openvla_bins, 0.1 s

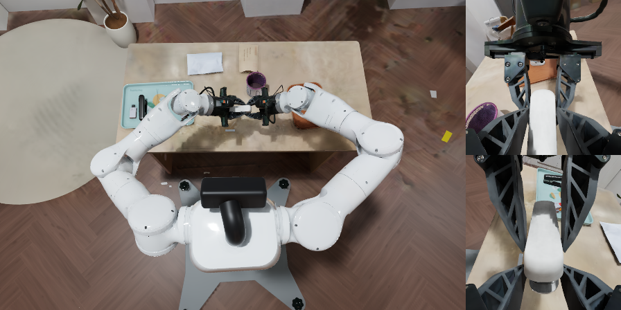R 63 -183 1125, -74 5 67, -4 -100 3, 29. L 39 -183 1086, 82 -1 58, 4 100 -4, 27. Camera 1189, -1 -30 -95

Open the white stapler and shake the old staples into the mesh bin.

128 128 128 128 128 128 57 128 128 128 128 128 128 75
